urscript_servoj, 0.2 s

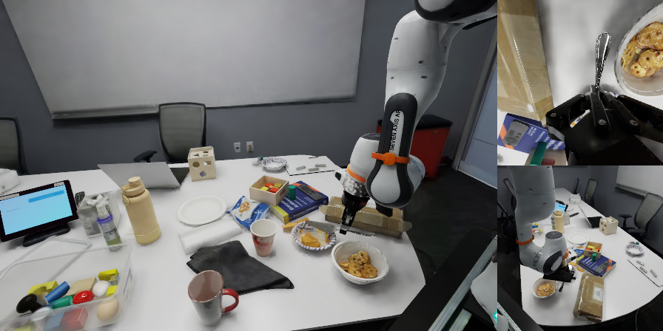R joints -8 27 0 -156 -19 193 -16, 397 -8 66, 14 5 -99, -46 89 -2, 7. Camera 18 590 630, 77 -48 -42, -56 -83 -7
servoj([-0.1324, 0.4752, -0.0018, -2.7273, -0.3286, 3.3633, -0.2856])
rq_move(236)

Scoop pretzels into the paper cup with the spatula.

servoj([-0.1534, 0.4413, 0.0052, -2.7659, -0.3376, 3.3947, -0.2832])
rq_move(254)
